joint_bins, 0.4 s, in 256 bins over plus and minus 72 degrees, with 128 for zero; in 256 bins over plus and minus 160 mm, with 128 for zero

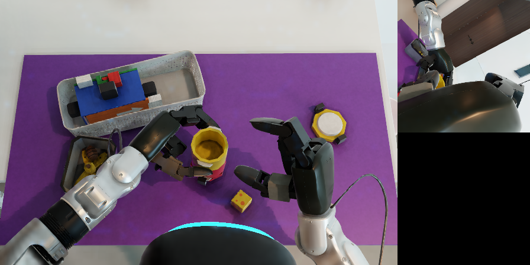R joints 3 -30 27 -14 -20 -21 -39, 254 -33 208, 27 96 1, 47 -14 87, 72, tips -33 39 136, -36 123 128, -56 41 57. L joints -20 40 -41 -5 -23 15 5, 283 19 99, -15 -93 -33, 99 -15 -2, 54, tips 7 52 133, 7 116 137, 44 42 57. Camera 13 6 855, 37 4 -93, 8 -100 -1

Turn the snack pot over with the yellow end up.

128 128 128 128 128 128 128 210 128 128 128 128 128 128 128 128 128 129 125 127 136 129 122 127 28 128 128 128 128 128 128 128 128 128
